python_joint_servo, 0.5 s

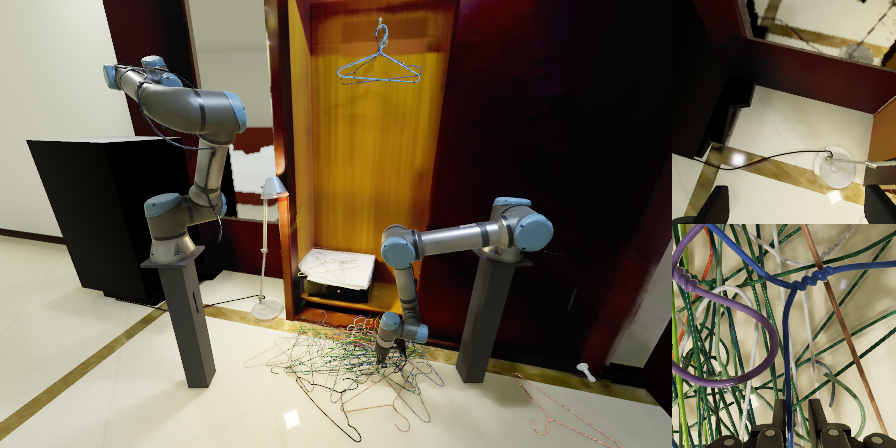R joints -192 15 89 -201 262 -195, -3 -193 83, 15 5 -99, -99 -3 -15, 18. L joints -45 -55 -109 -85 71 41, 380 710 1082, 49 0 -87, 1 -100 0, 88. Camera -946 46 1149, 93 -3 -35, -3 -100 1
right.servo_j([-3.353, 0.268, 1.558, -3.505, 4.565, -3.402])
right.gripper.move(0.018)
left.servo_j([-0.780, -0.957, -1.907, -1.480, 1.245, 0.716])
left.gripper.move(0.088)

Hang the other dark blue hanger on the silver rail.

right.servo_j([-3.354, 0.273, 1.554, -3.501, 4.565, -3.402])
right.gripper.move(0.016)
